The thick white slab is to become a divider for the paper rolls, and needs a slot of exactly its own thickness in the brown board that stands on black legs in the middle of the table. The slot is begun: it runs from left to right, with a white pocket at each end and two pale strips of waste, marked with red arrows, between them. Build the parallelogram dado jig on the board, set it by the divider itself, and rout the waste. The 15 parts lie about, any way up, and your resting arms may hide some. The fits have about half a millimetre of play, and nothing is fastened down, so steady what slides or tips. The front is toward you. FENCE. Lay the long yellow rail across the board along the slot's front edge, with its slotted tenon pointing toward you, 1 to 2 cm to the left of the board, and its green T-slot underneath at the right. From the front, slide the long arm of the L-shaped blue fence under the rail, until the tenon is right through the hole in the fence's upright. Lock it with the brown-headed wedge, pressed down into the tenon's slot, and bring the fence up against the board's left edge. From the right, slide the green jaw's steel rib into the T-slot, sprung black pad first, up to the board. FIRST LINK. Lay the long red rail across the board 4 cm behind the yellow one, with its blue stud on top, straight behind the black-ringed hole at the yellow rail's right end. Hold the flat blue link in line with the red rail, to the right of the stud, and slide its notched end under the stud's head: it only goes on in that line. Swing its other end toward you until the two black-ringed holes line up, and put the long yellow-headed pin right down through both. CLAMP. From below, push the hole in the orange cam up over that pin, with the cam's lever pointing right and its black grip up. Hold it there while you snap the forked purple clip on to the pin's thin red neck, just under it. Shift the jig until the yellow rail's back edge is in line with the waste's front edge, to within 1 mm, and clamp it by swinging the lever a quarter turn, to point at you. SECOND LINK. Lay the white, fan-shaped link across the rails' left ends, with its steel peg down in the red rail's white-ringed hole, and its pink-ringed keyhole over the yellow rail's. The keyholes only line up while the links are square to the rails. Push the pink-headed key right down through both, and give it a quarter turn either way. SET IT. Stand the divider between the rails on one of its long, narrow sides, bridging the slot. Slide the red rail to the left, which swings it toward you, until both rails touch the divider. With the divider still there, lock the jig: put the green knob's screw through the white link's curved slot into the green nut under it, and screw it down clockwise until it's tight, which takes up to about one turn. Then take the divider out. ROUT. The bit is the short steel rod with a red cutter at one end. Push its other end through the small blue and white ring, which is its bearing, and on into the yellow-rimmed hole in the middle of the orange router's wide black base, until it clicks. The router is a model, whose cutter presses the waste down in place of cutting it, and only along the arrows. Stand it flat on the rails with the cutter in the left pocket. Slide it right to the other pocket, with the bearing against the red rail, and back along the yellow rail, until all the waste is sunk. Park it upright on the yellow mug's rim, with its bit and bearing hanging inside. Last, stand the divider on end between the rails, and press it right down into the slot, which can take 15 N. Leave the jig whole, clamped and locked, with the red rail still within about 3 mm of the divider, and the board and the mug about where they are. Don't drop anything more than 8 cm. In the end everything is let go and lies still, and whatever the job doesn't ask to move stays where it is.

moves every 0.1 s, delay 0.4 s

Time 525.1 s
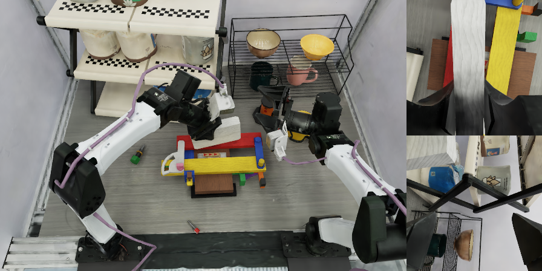C558 R538674383407510537496401516103 L506694368569571513518501402028

R503520494491500500500 L503506499498504498490
R502516496493500500500 L501507498497504499490
R502514497494500500500 L501508497497503499490
R501512498496500500500 L500508498498502500490
